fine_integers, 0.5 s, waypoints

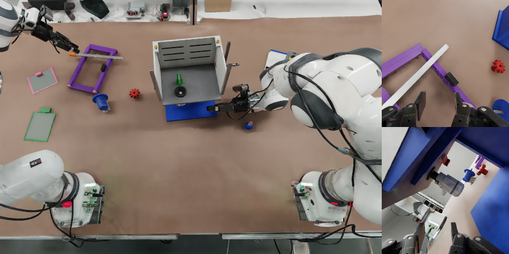R 347 -64 104, -17 98 6, 52 14 -84, 40. L 647 590 163, 0 -61 -80, -79 -49 37, 44. Camera -51 23 935, 35 0 -94, 0 -100 -1
34694,-6362,10379,-14137,-5524,-3197,3963,64655,58954,16274,22730,-11138,3762,4358

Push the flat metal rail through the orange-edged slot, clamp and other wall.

34732,-6430,10435,-14202,-5531,-3187,3972,69177,65438,12274,20474,-16479,4632,4329
